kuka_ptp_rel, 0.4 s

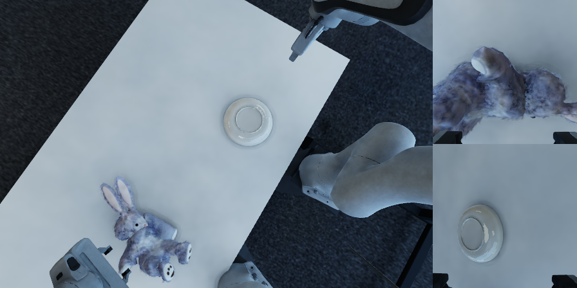R joints 2 -12 -43 -142 17 111 -4, 328 -446 201, -1 53 -85, 0 -85 -53, 76. L joints 27 -17 -5 -152 -22 122 0, 352 350 193, -5 -34 -94, 99 -15 0, 66. Camera 283 14 918, 8 -12 -99, -78 -63 1

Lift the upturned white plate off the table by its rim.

R: GRIP(76.9)
L: PTP_REL {A1 -8.90, A2 -6.11, A3 -8.56, A4 -4.98, A5 -9.02, A6 3.18, A7 -11.95}
L: GRIP(67.2)
